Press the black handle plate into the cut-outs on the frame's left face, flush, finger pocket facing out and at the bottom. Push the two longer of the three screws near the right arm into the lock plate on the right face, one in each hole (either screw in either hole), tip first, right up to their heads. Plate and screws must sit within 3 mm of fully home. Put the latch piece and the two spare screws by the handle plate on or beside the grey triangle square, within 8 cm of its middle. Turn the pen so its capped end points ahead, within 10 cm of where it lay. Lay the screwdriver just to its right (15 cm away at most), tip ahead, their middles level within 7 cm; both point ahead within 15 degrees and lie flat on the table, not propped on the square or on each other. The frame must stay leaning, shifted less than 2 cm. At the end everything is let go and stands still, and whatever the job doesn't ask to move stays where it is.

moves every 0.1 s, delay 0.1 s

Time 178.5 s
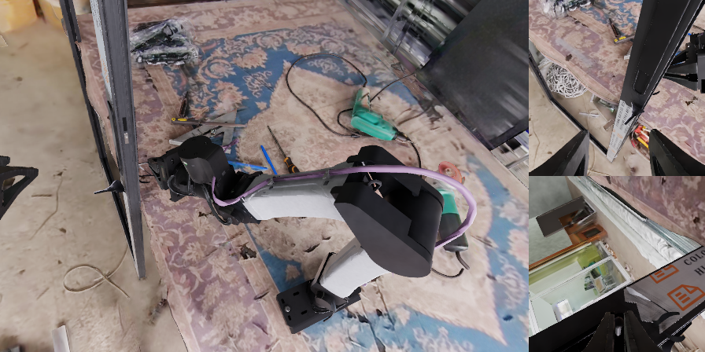C558 R465630327423542547517585450006 L433593297529557577594499466038

R498499499
R498498499
R498498499
R498498499
R498498499
R498498499
R498498499
R498498500
R498498500
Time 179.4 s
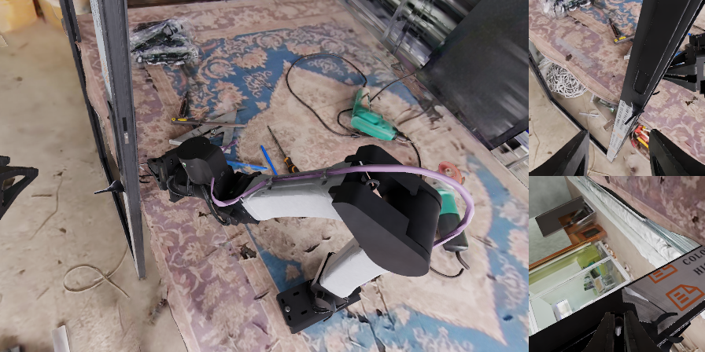C558 R464630326423543547517585450006 L433593297529557577594499466038

R498498500
R499498500
R499498500
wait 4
R497498499
R495498498
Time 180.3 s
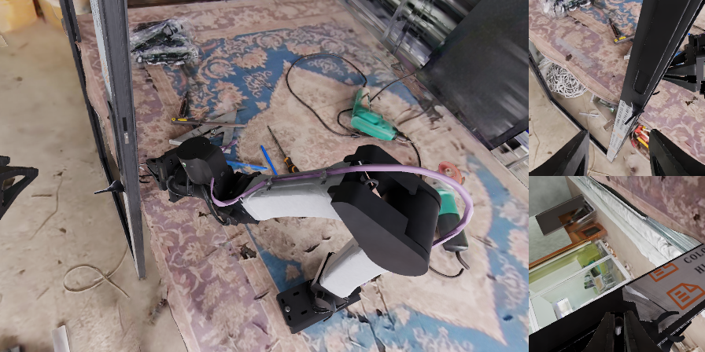C558 R464630326422542547516585450006 L433593297529557577594499466038

R494497496
R493498495
R496499498
R498500499
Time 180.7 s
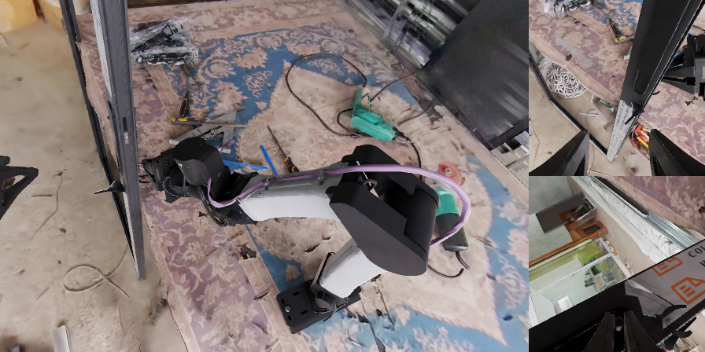C558 R462630325421542546516585451006 L433593297529557577594499466038

hold
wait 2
R498499498
R496498497
R496498497
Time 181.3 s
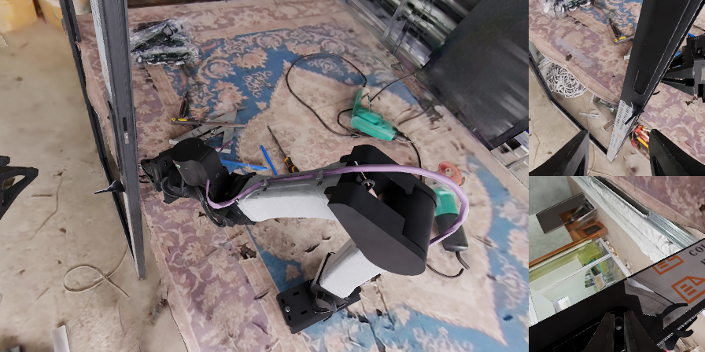C558 R461629325422541546516586451006 L433593297529557577594499466038

R498499498
R498499498
R498499498
R498499498
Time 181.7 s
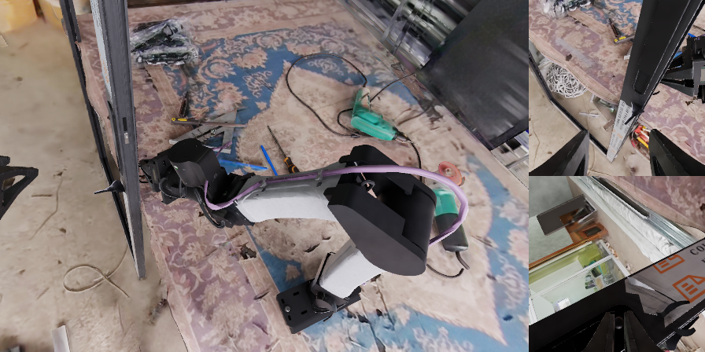C558 R461629325422542547516585451006 L433593297529557577594499466038

R498499498
R498499498
R498499498
R498499498
R499499498
R499498499
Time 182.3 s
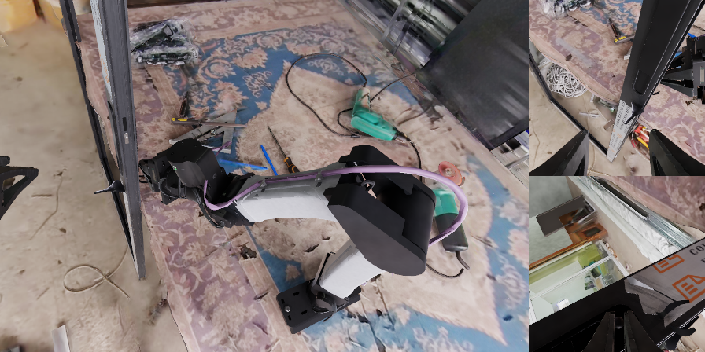C558 R461629325423542547516585451006 L433593297529557577594499466038

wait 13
R498499499
R497500499
R497500499
R497500499
R498500499
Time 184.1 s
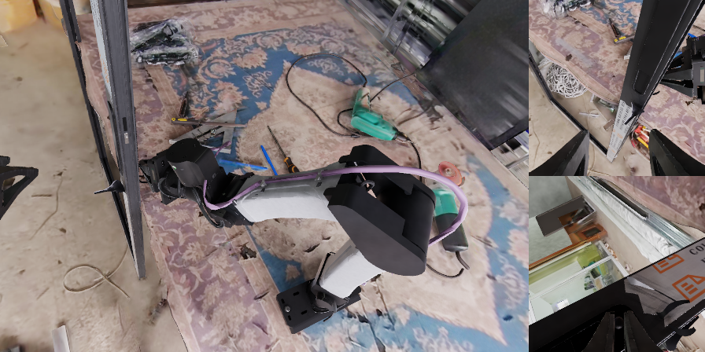C558 R461629325423542547516585450006 L433593297529557577594499466038

R498500499
R498500499
R498500499
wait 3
R499500500500500501515
R499500500500500501515
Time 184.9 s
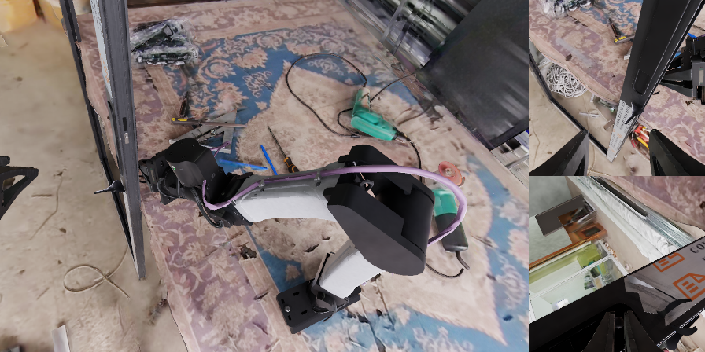C558 R460629324423542547517585450007 L433593297529557577594499466038

R499500500500500501513
hold
hold
hold
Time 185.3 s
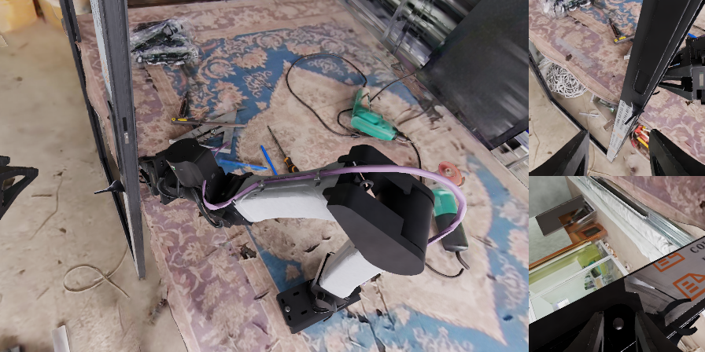C558 R460630324423542547516585450020 L433593297529557577594499466038

hold
hold
hold
hold
R505501502
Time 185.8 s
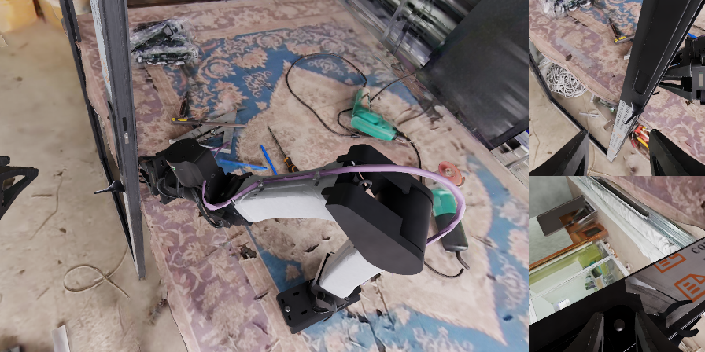C558 R460629325423542547516585450020 L433593297529557577594499466038

R510502505
R521504511
R532507516
R542506519501501498520
R548502519501502497520
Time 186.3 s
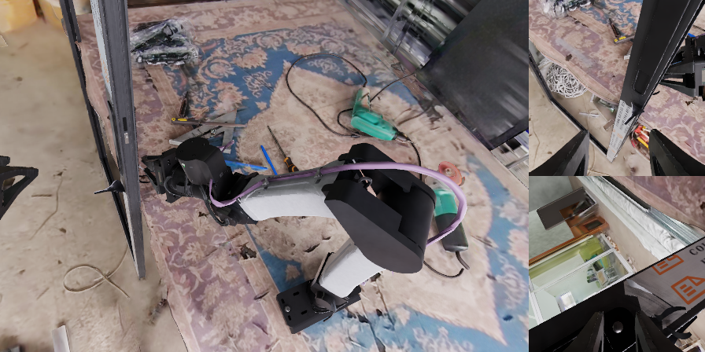C558 R464630326420540544515585450025 L433593297529557577594499466038

R552488509502502497511
R556478500501501497500
R562474493500501495500
R565478490498501493500
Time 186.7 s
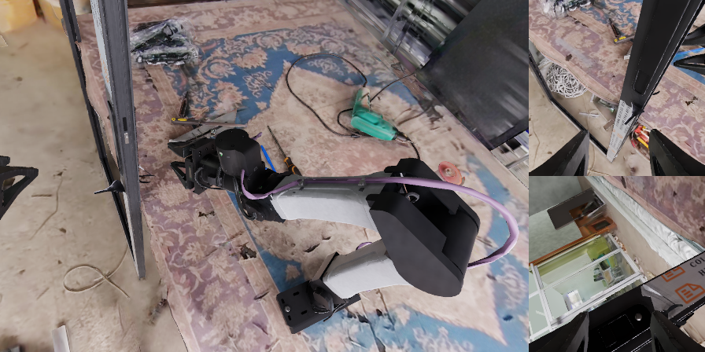C558 R477621330418534546510588453040 L433593297529557577594499466038

R557495489496501490500
R548511488493501488500
R532528490491501487500
R522534493491502487500
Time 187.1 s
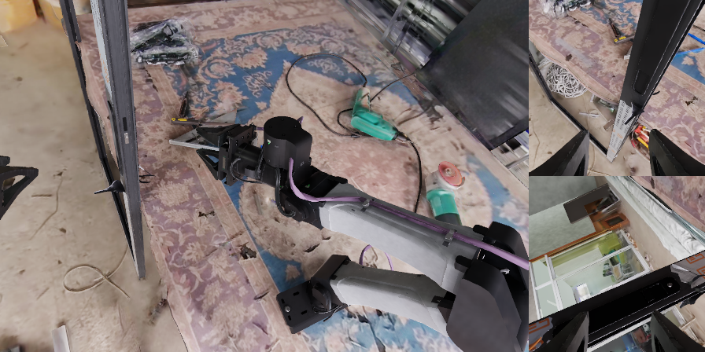C558 R491607328417529548507590457040 L433593297529557577594499466038

R516533495492502489500
R515528498493503490500
R514525499494503491500
R514523500495504492500
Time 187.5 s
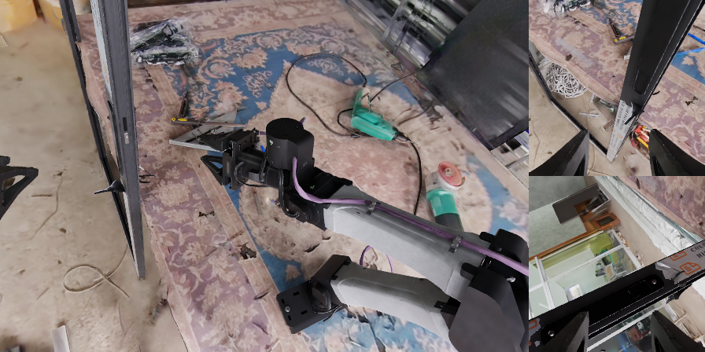C558 R492610326417534545511588454040 L433593297529557577594499466038

R514521501496504492500
R514520502496504492500
R514520502496504493500
R514520502496505493500
R514520502496505493500
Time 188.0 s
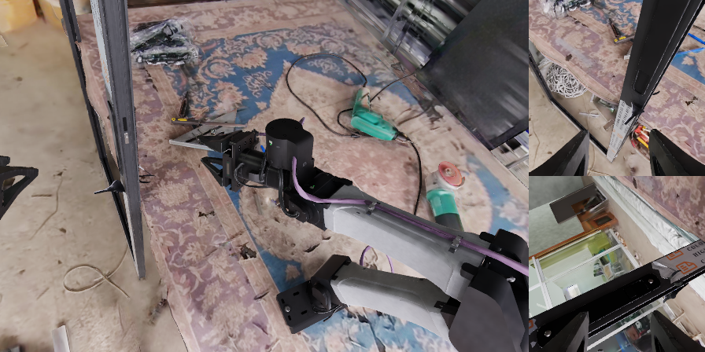C558 R492611326417534544512588454040 L433593297529557577594499466038

R514520502496505493500
R514520502496505493500
R514520502496505493500
R514520502496505493500
R513517502497504493500
R510512502498504495500
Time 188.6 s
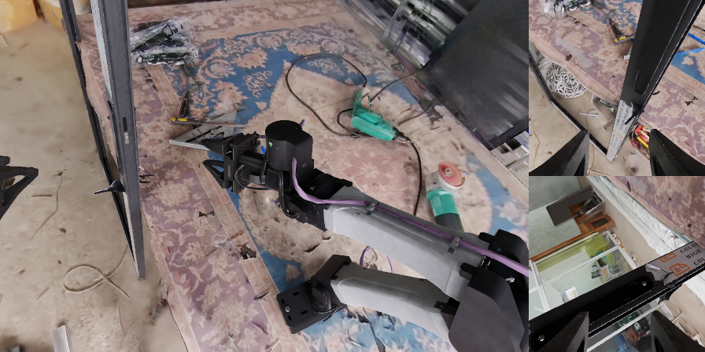C558 R493614326419538544514587452040 L433593297529557577594499466038

R506506502499502497500
R504504501
R504503501
R503502501
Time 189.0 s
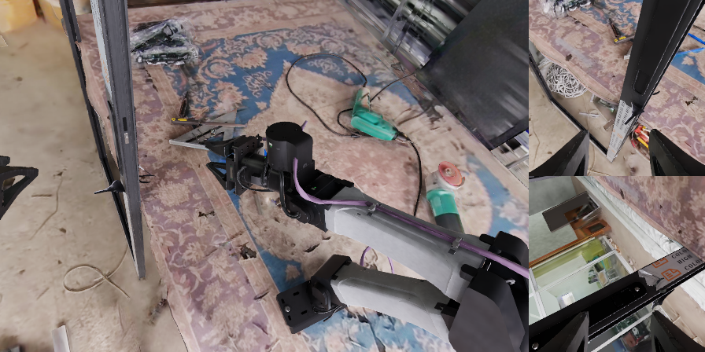C558 R495615326420540545515586451040 L433593297529557577594499466038

R503502501
R502502500
R502502500
R502502500
R502502500
R502502500
R502502500
R502501500
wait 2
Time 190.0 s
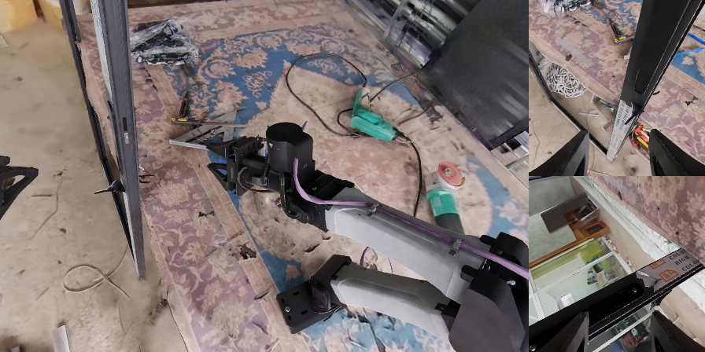C558 R495616326421541545516585450040 L433593297529557577594499466038

hold
hold
hold
hold
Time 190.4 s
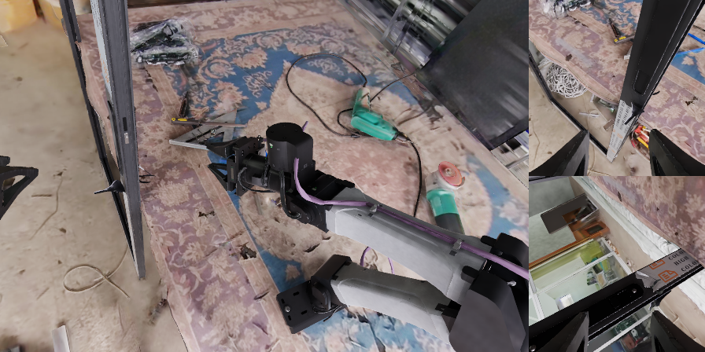C558 R495616326421541545516585450040 L433593297529557577594499466038

done
